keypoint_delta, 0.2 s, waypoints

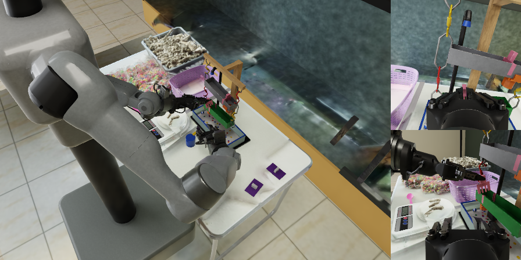R 31 925 779, -26 42 87, 96 0 29, 45. L 54 872 889, 85 30 43, 50 -20 -84, 8. Camera 1059, 0 77 63, 100 0 0

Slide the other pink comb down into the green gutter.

R500500500496500499504500501 L522503505487506524493499509
